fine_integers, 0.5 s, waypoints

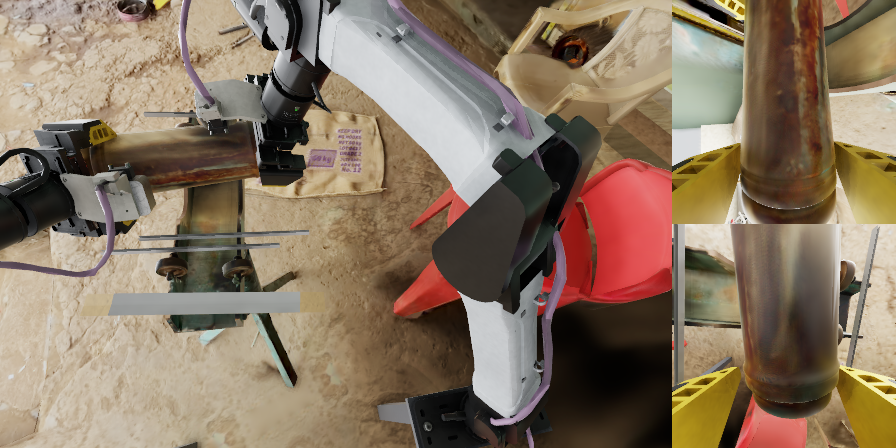R 400 -35 890, 13 36 -92, 98 6 17, 94. L 377 159 892, 74 -43 -51, -57 -2 -82, 84. Camera 55 -50 1278, 46 -15 -88, -17 -98 8
40005,-3469,89014,-19846,-21733,-5456,9378,37657,15919,89184,-15430,19150,-13093,8426

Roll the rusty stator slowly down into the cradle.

40680,-2448,88029,-19722,-21796,-5390,9422,37661,15907,89184,-15427,19138,-13076,4404
